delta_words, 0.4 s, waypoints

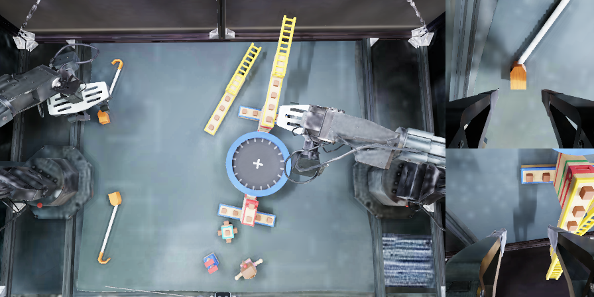R 188 682 152, 7 96 27, -98 1 21, 44. L -352 790 187, 1 100 -6, 95 1 30, 48. Camera 853, -1 99 11, 100 1 0

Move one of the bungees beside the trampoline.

R right 0 tipaway 0 open 1 L left 3 down 46 tipaway 0 open 1
